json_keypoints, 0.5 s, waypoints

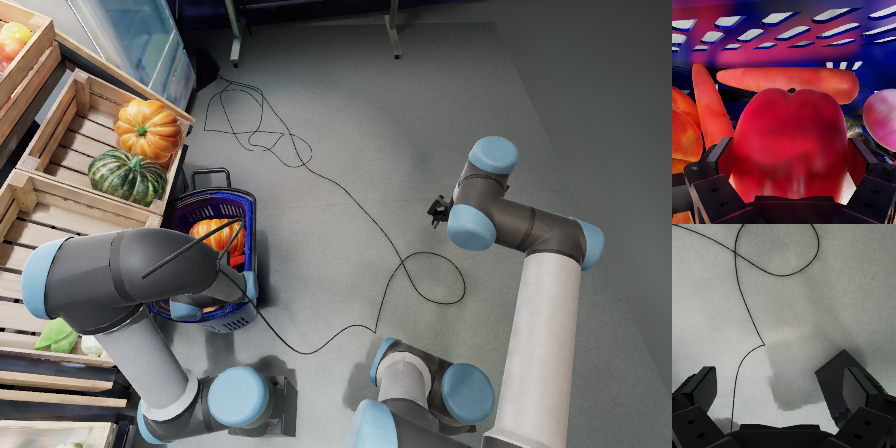R 334 -249 630, 3 -2 -100, -66 -75 -1, 85. L 385 415 279, 22 -12 -97, -97 -9 -21, 74. Camera -96 24 1362, 54 1 -84, -1 -100 -2
{"right": {"points": [329.4, -247.3, 749.5, 368.2, -210.1, 630.0, 298.8, -288.8, 629.1]}, "left": {"points": [359.5, 428.9, 395.0, 339.6, 411.1, 268.9, 431.2, 419.1, 288.3]}}

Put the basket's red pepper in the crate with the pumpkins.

{"right": {"points": [329.4, -247.3, 749.4, 368.2, -210.1, 629.9, 298.7, -288.8, 629.0]}, "left": {"points": [432.8, 449.7, 570.1, 443.4, 459.2, 447.9, 495.0, 459.0, 464.4]}}
